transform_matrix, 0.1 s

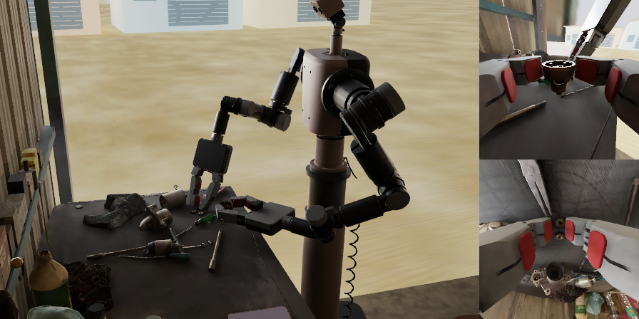R 477 -89 13, 27 29 -92, -73 68 0, 30. L 387 57 87, 72 -69 -6, -69 -72 0, 26. Base. Camera 466 1688 856, -8 -94 -34, -100 8 0
right matrix: -0.625 -0.731 0.275 0.477 -0.669 0.683 0.294 -0.089 -0.403 0.000 -0.915 0.013; gripper: 0.030
left matrix: 0.042 -0.694 0.719 0.387 -0.043 -0.720 -0.692 0.057 0.998 -0.002 -0.060 0.087; gripper: 0.026
base: 0.000 0.000 0.000

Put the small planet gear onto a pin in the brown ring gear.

right matrix: -0.625 -0.731 0.276 0.476 -0.667 0.683 0.298 -0.087 -0.406 0.002 -0.914 0.013; gripper: 0.022
left matrix: 0.043 -0.693 0.719 0.387 -0.043 -0.721 -0.692 0.056 0.998 -0.001 -0.061 0.088; gripper: 0.002
